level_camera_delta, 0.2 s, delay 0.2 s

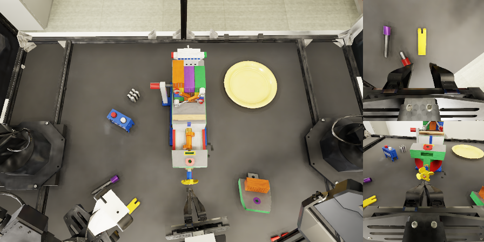R 22 609 1, -14 29 95, 99 -2 16, 0. L -190 621 -78, 12 98 13, 72 0 -70, 38. Camera 684, -1 95 32, 100 1 0

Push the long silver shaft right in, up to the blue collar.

R499493500501500502500 L500500500500500500501
